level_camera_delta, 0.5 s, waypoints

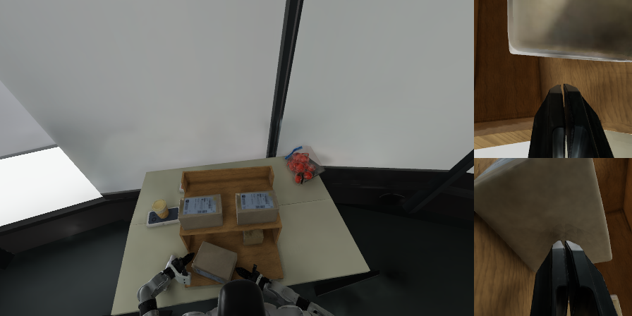R -10 963 258, -86 16 48, 6 -91 41, 0. L -216 967 320, 64 28 71, -7 95 -31, 0. Camera 1043, -1 71 70, 100 1 0

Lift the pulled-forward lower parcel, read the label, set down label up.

R498499498499499501500 L500500500
